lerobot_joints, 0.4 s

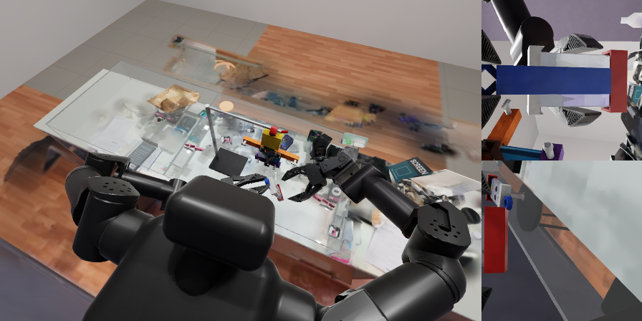R joints -86 -46 111 -78 134 21 -70, 385 -102 116, -45 64 -63, -83 -56 3, 83. L joints -36 61 -90 -122 -145 31 -17, 335 -20 212, 55 -83 12, 83 55 -4, 29. Camera 22 -66 894, 46 21 -86, 41 -91 0
{"right_j1.pos": -85.7, "right_j2.pos": -45.6, "right_j3.pos": 111.2, "right_j4.pos": -78.2, "right_j5.pos": 134.1, "right_j6.pos": 20.8, "right_j7.pos": -70.5, "right_grip.pos": 80, "left_j1.pos": -36.3, "left_j2.pos": 61.4, "left_j3.pos": -90.1, "left_j4.pos": -121.5, "left_j5.pos": -145.1, "left_j6.pos": 31.4, "left_j7.pos": -16.5, "left_grip.pos": 28}

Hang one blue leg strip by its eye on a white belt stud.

{"right_j1.pos": -86.4, "right_j2.pos": -46.0, "right_j3.pos": 110.8, "right_j4.pos": -76.9, "right_j5.pos": 133.3, "right_j6.pos": 21.2, "right_j7.pos": -72.3, "right_grip.pos": 80, "left_j1.pos": -35.1, "left_j2.pos": 62.8, "left_j3.pos": -89.9, "left_j4.pos": -130.2, "left_j5.pos": -145.2, "left_j6.pos": 21.4, "left_j7.pos": -31.6, "left_grip.pos": 0}
